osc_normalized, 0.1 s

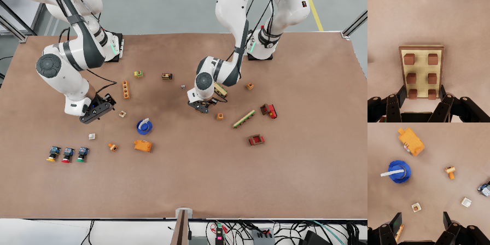R 520 -362 203, 0 0 -100, 59 -81 0, 78. L 360 142 11, -23 13 -96, -48 -88 0, 64. Camera 826 28 928, -33 -2 -94, 0 100 -2

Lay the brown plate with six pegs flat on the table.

[0.000, 0.000, 0.000, 0.000, 0.000, 0.000, -0.74, 0.000, 0.000, 0.000, 0.000, 0.000, 0.000, 0.48]
